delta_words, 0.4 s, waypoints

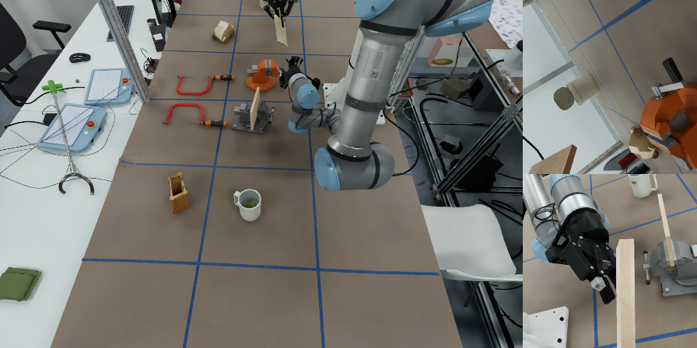R 82 684 1246, 15 72 -68, -95 30 11, 10. L 101 789 1110, -21 24 95, -49 81 -31, 41. Camera 998, 0 82 57, 100 0 0

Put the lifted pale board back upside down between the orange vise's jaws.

R right 53 up 2 away 9 tipnear 26 cw 10 tipright 11 close 9 L right 42 up 67 away 7 tipaway 14 cw 9 tipleft 18 close 1
